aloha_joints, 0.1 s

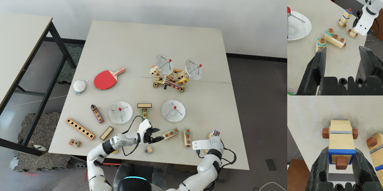R joints -78 -67 126 59 25 -25 54, 271 -411 52, 1 -26 -97, 100 3 0, 31. L joints -60 35 -48 -4 -89 34 1, 303 -96 182, 29 -91 -28, -83 -39 41, 51. Camera 65 -12 1050, 47 2 -88, 6 -100 1
[-1.049, 0.607, -0.838, -0.072, -1.559, 0.592, 0.011, 0.61, -1.359, -1.163, 2.206, 1.022, 0.429, -0.443, 0.934, 0.37]

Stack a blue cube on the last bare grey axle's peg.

[-1.049, 0.607, -0.838, -0.072, -1.559, 0.592, 0.011, 0.61, -1.352, -1.162, 2.209, 1.008, 0.426, -0.437, 0.923, 0.00]
